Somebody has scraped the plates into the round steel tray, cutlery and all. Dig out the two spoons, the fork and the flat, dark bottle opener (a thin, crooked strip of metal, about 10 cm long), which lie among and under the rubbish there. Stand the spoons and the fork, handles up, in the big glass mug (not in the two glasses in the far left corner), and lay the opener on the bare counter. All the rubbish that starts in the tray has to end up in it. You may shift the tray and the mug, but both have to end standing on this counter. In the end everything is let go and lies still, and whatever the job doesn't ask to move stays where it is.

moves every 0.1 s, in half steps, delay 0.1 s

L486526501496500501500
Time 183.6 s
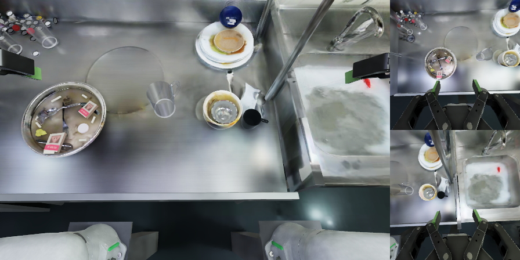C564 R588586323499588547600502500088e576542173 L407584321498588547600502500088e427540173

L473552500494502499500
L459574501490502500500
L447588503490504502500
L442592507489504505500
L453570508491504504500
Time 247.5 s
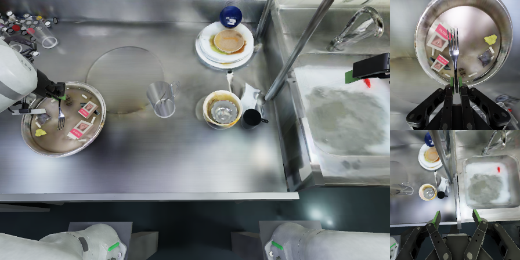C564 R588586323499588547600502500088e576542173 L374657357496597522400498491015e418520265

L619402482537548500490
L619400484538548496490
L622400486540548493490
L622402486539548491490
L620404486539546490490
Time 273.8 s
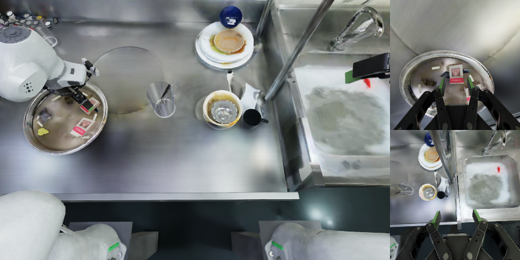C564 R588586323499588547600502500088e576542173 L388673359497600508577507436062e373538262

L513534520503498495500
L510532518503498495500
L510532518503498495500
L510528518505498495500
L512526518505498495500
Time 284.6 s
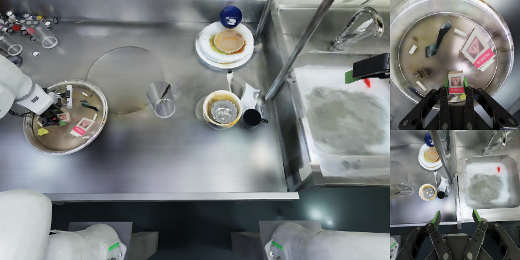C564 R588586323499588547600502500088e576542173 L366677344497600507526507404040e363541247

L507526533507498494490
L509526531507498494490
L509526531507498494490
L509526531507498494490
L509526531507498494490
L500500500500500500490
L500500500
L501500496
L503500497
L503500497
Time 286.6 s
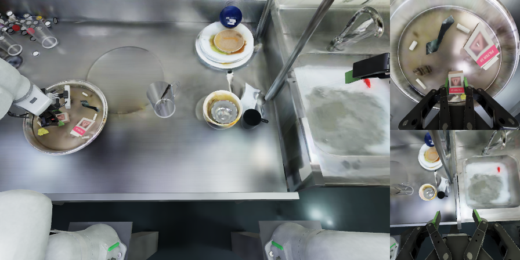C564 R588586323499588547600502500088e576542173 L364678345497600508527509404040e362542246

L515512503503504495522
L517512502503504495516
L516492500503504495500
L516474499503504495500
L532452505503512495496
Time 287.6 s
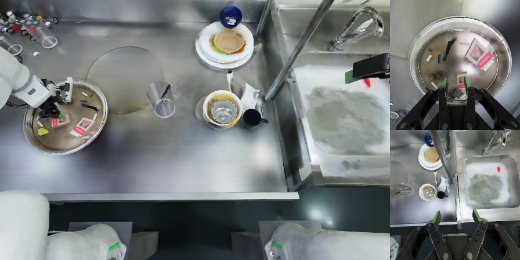C564 R588586323499588547600502500088e576542173 L371669351499599512513512402048e364540245

L575502523495540503491e497512533
L564502523495536503491
L561506526497534503491
L551510528498530502492
L547512527498528500492
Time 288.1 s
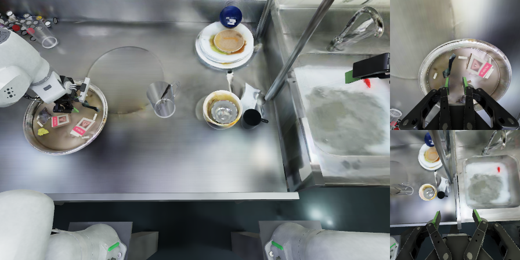C564 R588586323499588547600502500088e576542173 L383668355498599510493510401035e365540251

L540514524498524498500
L533516519498520498500
L524524515499514496500
L517530511499510496500
L512534510499508494500
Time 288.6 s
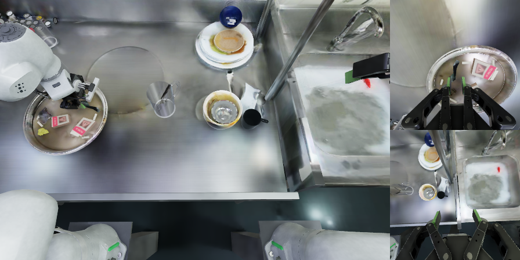C564 R588586323499588547600502500088e576542173 L388669358496599510482509402031e366541255

L512534510499508494500
L515534511499508494500
L517532511501508494500
L517526511501506494500
L514520509501506494500
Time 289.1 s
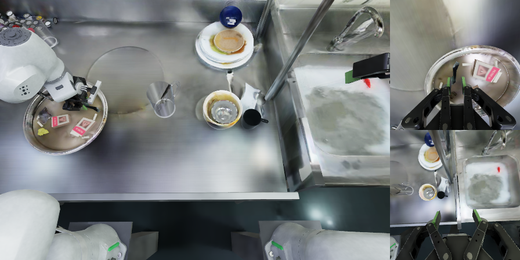C564 R588586323499588547600502500088e576542173 L389672359497600509481509402031e365543257

L514514509501504496500
L512512508501504496500
L512512508501504496500
L512512508501504496500
L512512508501504496500
L512512508501504496500
L511512506
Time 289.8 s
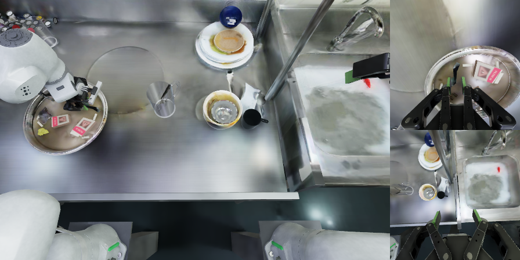C564 R588586323499588547600502500088e576542173 L389673359497599510480509402031e364544257

L509510504
L505506503
hold
hold
hold
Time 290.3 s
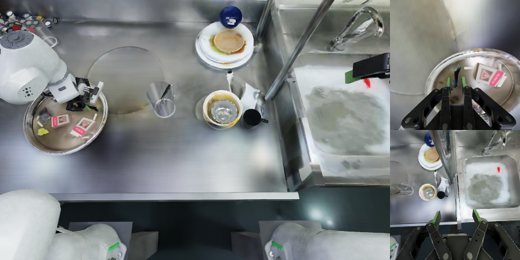C564 R588586323499588547600502500088e576542173 L390675360500599510480510403031e362547258

hold
hold
L500506500
L500514500
L500520500
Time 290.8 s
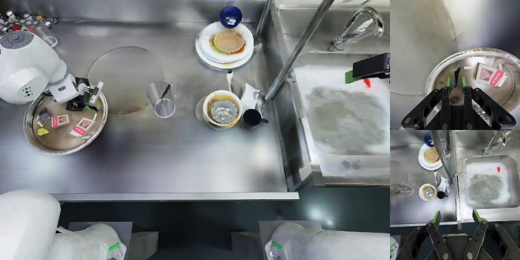C564 R588586323499588547600502500088e576542173 L390675360499599510479510403031e362547258

L500522502
L501520504
L503516505
L503512505
L504510507
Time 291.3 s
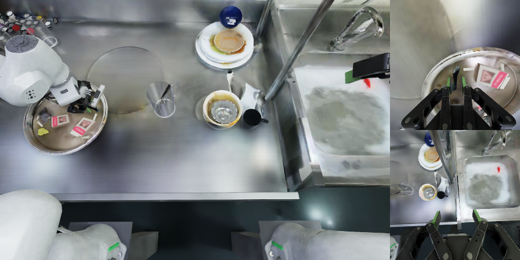C564 R588586323499588547600502500088e576542173 L390678359499600509477508403031e362548260

L503508505
L501508506
L501508506502496500495
L501508506502496500495
L503508505502496500494
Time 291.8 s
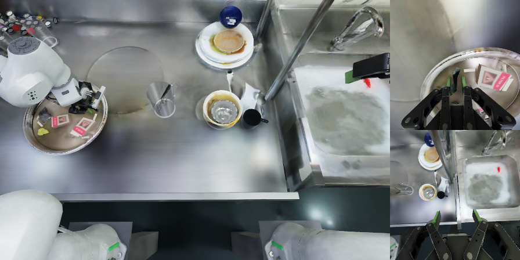C564 R588586323499588547600502500088e576542173 L390680360499600509477508403028e361550260

L503510503
L503510503502494498474
L503510503502494498475
L505510503502494498476
L504510501502494498488
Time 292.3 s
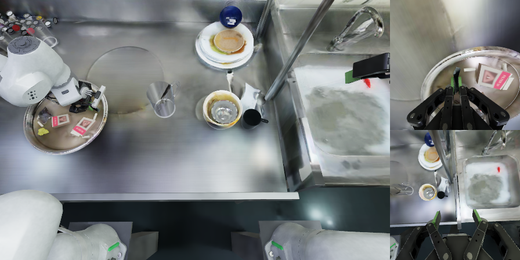C564 R588586323499588547600502500088e576542173 L389680360499600509476509403012e361550260

L505506497502494498488
L505506497502494498488
L505506497
L505506497
L505506497
L505506497
L505474495
L506442490
L506412489
L502390479
L495416468
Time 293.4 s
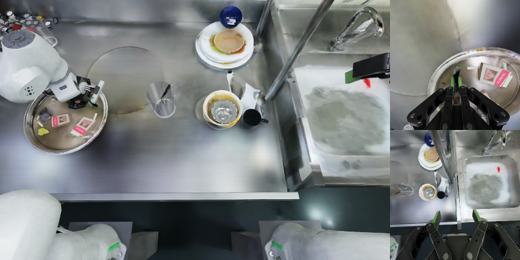C564 R588586323499588547600502500088e576542173 L391673363501599512478512403012e361549258

L493448460495498505490e526452460
L497478458493498506490
L502490461491498504490
L503492467493498504490
L501490469493498504490
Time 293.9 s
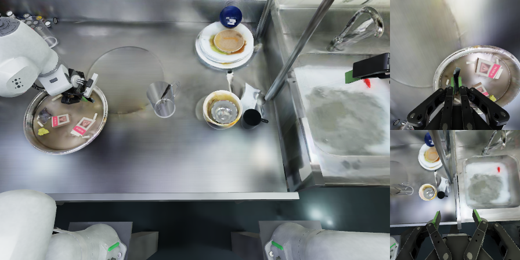C564 R588586323499588547600502500088e576542173 L390666362501599513478512403012e361546253

L502490471495498503490
L502490471495498503490
L502490471495498503490
L502490471495498503490
L500490471495498503490
L498490474495498503490
L494490481495498505490
L493490485497500505490
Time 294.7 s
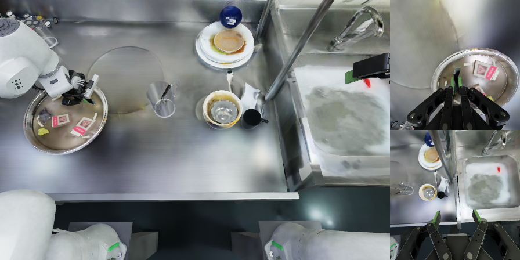C564 R588586323499588547600502500088e576542173 L391666360501599511479511403012e362545252

L494492489
L494492489
L494494489
L494494489
L494494489
L494494489
L494494491
L494494491
L495494495
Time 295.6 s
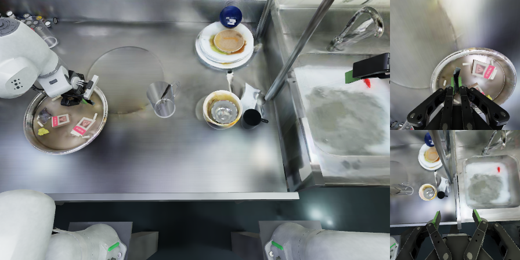C564 R588586323499588547600502500088e576542173 L391665359501599510478510403012e363544252

L497496497
L498496498
hold
hold
hold
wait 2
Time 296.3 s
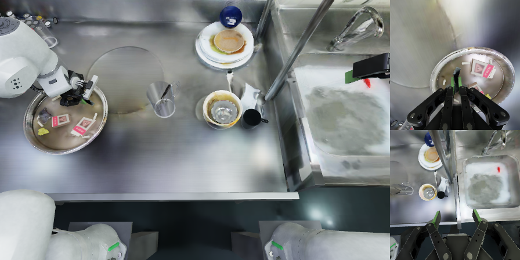C564 R588586323499588547600502500088e576542173 L390665359500599510478510403012e363543252

hold
hold
hold
hold
hold
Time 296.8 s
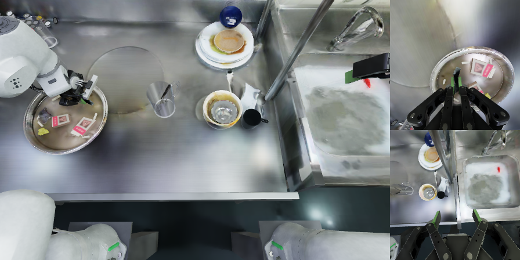C564 R588586323499588547600502500088e576542173 L390665359499600510478510403012e364542253

hold
L514500517500504500490
L526500535500510500490
L542500560498518502490
L555500582498524502490
L551502583498522502490
L554508588498522500490
L555514590497522497490
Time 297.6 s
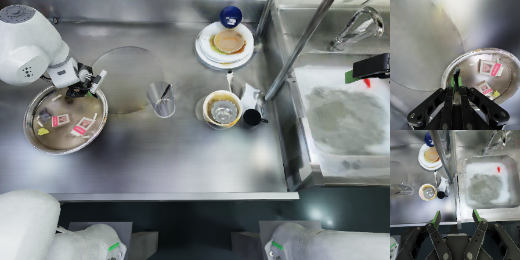C564 R588586323499588547600502500088e576542173 L397662367496599510466509406012e367543259

L548520582499520494490
L553526585498520492490
L556534586496520493490
L550536577496518493490
L544552568496514493490
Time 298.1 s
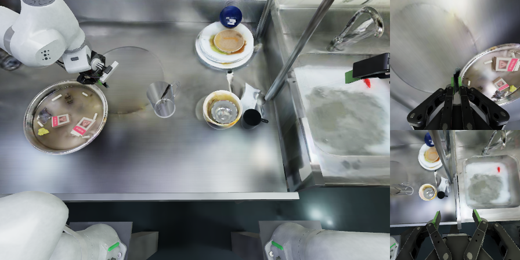C564 R588586323499588547600502500088e576542173 L405660379495599511453508412012e370546270

L533566558496510493490
L522570546496508493490e479584556
L514572538497506495490e475582546
L509570531499504494490
L506566527
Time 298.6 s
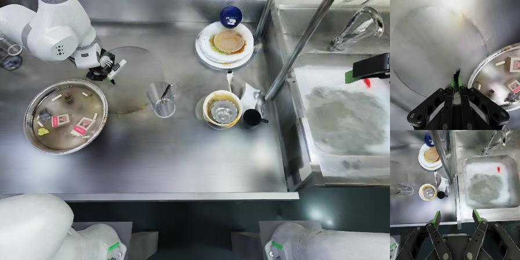C564 R588586323499588547600502500088e576542173 L410665385497600510448507415012e370552277

L506562525
L506552525
L507548525
L507548525
L507546523
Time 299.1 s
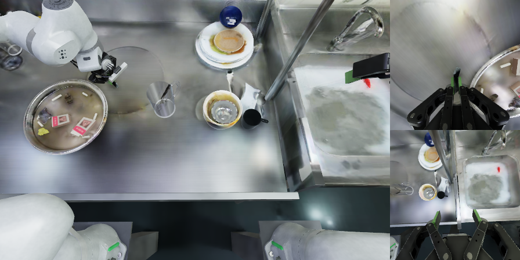C564 R588586323499588547600502500088e576542173 L410669386499600509448507415012e368556279

L507548523
L509550525
L509548525
L509544525
L509540525
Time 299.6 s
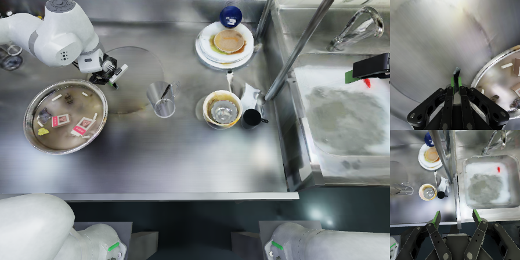C564 R588586323499588547600502500088e576542173 L409671386498600508448506415012e368557280

L509538525
L513536520
L515530513
L513520505
L508508500
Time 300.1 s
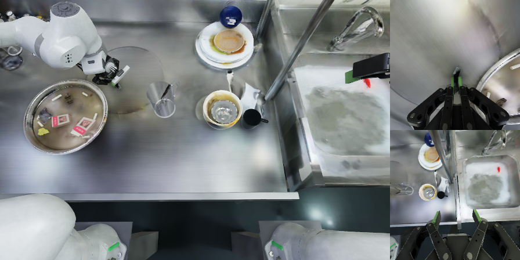C564 R588586323499588547600502500088e576542173 L410676389499600509447507416012e368561283

hold
L499494496
L499494496
L499494496
L499494496
L499494496
L499494496
L501494496
L501494494
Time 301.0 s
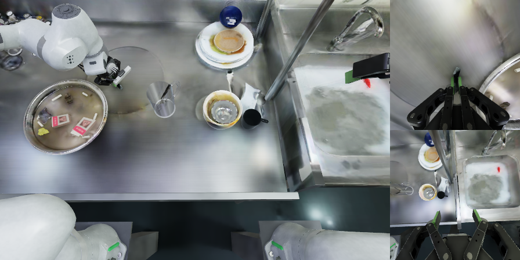C564 R588586323499588547600502500088e576542173 L411677389500600509448508415012e367563283

L501494494
L501494494500500502528
L501492494500500502528
L501492494500500502528
L501492494500500502517
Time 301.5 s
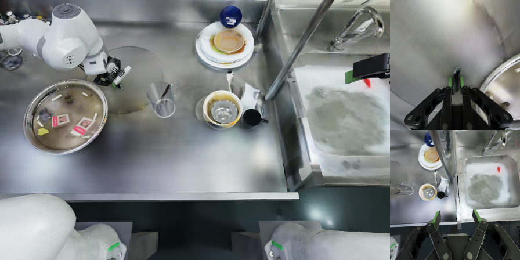C564 R588586323499588547600502500088e576542173 L411677389500600510448508415029e367563283

L500470492
L499448488
L491414477
L478390464
L458382438495498503500
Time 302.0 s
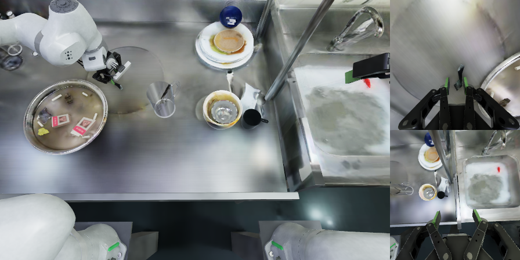C564 R588586323499588547600502500088e576542173 L412671392501599513448511415040e367561281

L441384419493500504500
L430396405491504506500
L426406397491504506500
L450440413491506504500e496442417
L475470432491506504500e501460447
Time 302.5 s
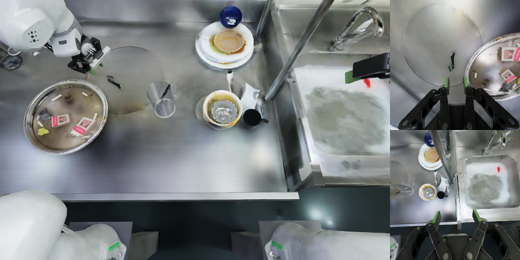C564 R588586323499588547600502500088e576542173 L401650385500599514450512414040e364551268

L497496449490506502500
L510506461490506500500
L511506467490506500500
L506504470490504500500
L506502472490504500500
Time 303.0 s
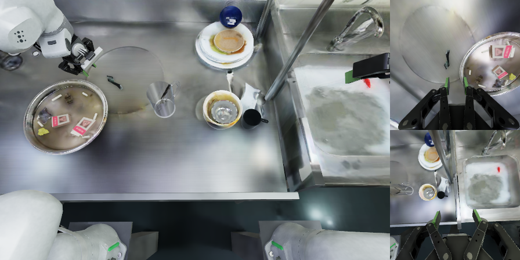C564 R588586323499588547600502500088e576542173 L399647381499599514450511414040e363549263

L504502472490504500500
L504502472490504500500
L506502472492504500500
L506502472492504500500
L507502474492504500500
L507502474492504500500
L507502474492504500500
L507502474492504500500
L507502474492504500500
L503500475492504502500
L498498482495502503500
L495496487
L494496491
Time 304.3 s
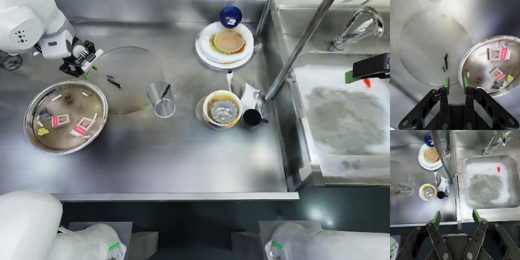C564 R588586323499588547600502500088e576542173 L400648378500599511449509415040e363548263

L494496493
L496496493
L496496493
L496498493
L496498493
L494496493
L494496493
L494496493
L494496493
L494496493
L495496495
L495498495
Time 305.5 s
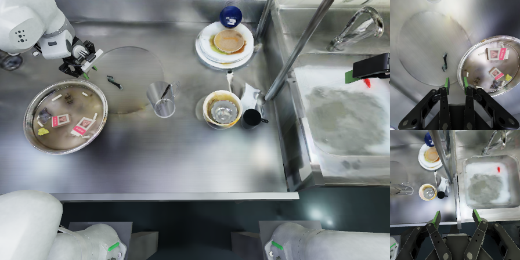C564 R588586323499588547600502500088e576542173 L400648378499599510449508415040e364547262

L497498497
hold
hold
hold
hold
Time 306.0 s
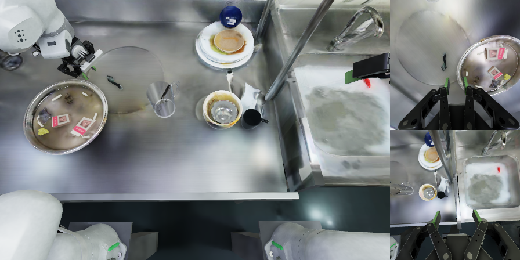C564 R588586323499588547600502500088e576542173 L399647377499600510448508415040e364546262

hold
hold
hold
hold
hold
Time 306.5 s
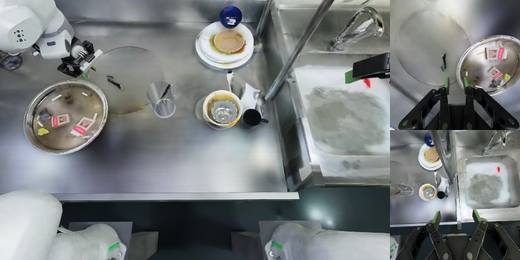C564 R588586323499588547600502500088e576542173 L399647377499600510448508415040e364546262

hold
hold
hold
hold
hold
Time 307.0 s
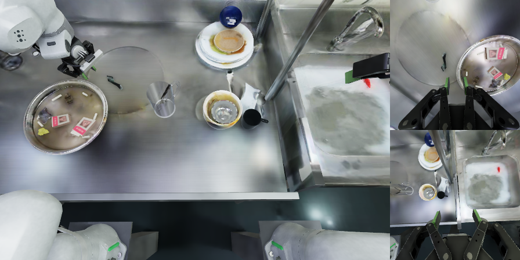C564 R588586323499588547600502500088e576542173 L399647377499600510448508415040e364546262

done
